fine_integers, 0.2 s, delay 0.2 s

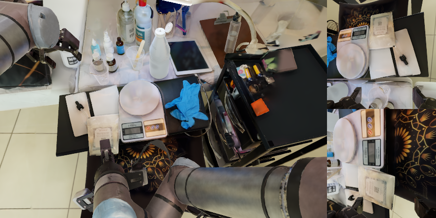R 289 123 82, 65 20 -73, -74 -4 -67, 87. L 559 230 213, 0 -34 -94, 1 94 -34, 87. Camera 73 -1 752, 49 -8 -87, -9 -100 4
28920,12281,8231,-18398,16280,-5025,8744,55940,22965,21299,99,30930,-5356,8738

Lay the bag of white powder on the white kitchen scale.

29200,12405,7399,-18017,15576,-5496,5960,55932,22964,21295,97,30933,-5355,8725
